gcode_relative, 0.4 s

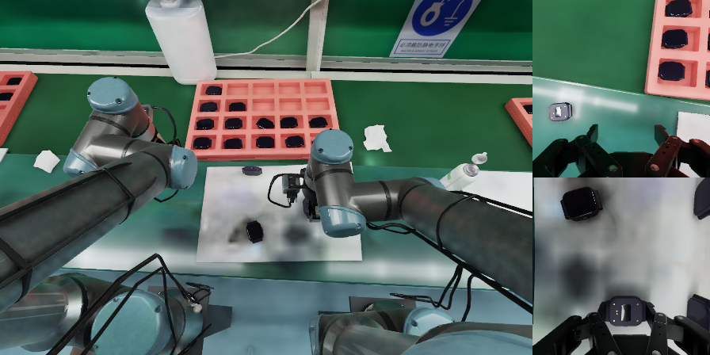R 317 -85 25, 0 0 -100, 100 6 0, 61. L 404 357 86, 9 10 -99, 16 -98 -8, 88. Camera 40 18 745, 45 4 -89, 5 -100 -2

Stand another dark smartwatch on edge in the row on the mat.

T1 G91 G1 X-0.2 Y0.2 Z-2.2 A0.0 B0.0 C0.0 S50.0
T2 G91 G1 X-19.1 Y81.7 Z-20.7 A0.9 B-17.5 C1.4 S87.5
